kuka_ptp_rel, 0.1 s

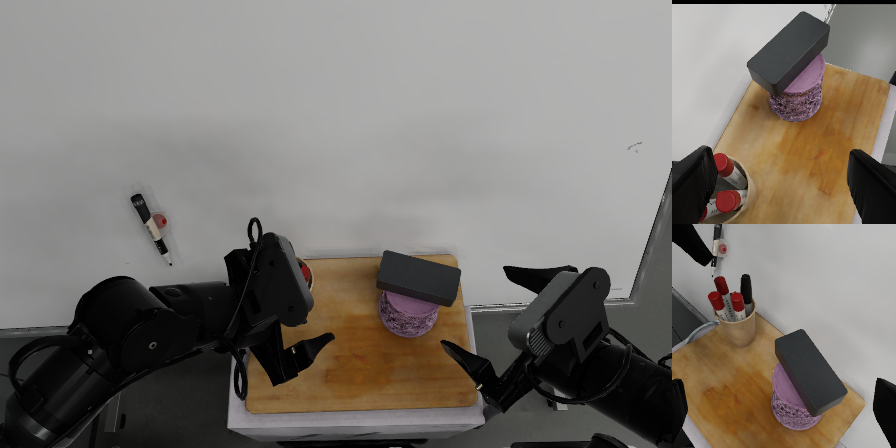R joints 45 41 -52 -1 51 1, 161 -133 276, 61 54 -58, 67 -74 3, 100. L joints -40 65 -63 -19 54 33, 189 56 227, 35 -61 -71, -92 -38 -12, 78. Camera 14 15 813, 43 1 -90, -2 -100 -2

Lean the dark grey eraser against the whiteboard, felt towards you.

L: PTP_REL {A1 0.96, A2 3.83, A3 -1.91, A4 -3.55, A5 0.83, A6 5.91}
L: GRIP(78.5)
